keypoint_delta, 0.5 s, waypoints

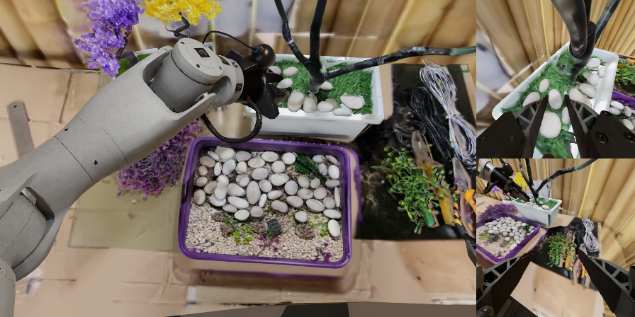R 386 652 154, -32 59 74, 92 0 40, 82. L 86 710 446, 64 67 38, 51 0 -86, 33. Camera 827, 0 92 38, 100 0 0

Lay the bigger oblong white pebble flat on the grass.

L492481494504501492493501509
